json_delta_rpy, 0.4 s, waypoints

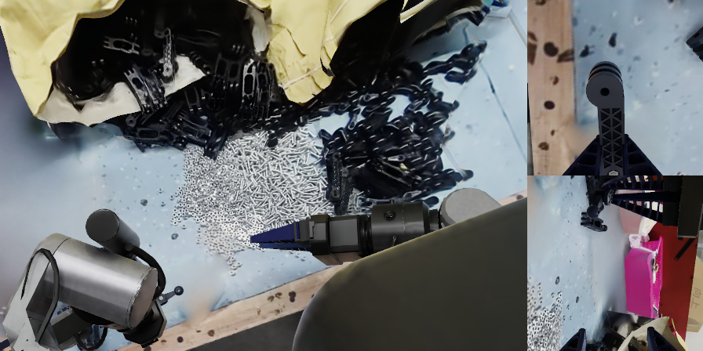R 298 -6 130, 28 91 -31, 9 29 95, 40. L 283 176 73, 0 0 -100, 99 10 0, 14. Camera 126 56 998, 29 -11 -95, -36 -93 0

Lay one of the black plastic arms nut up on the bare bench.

{"right": {"position": {"x": 0.0, "y": -0.2, "z": 0.0}, "rotation": {"roll": 0.2, "pitch": 0.2, "yaw": -0.1}}, "left": {"position": {"x": 0.1, "y": 1.6, "z": -31.4}, "rotation": {"roll": 0.3, "pitch": 0.0, "yaw": 0.2}, "grip": 0.00}}
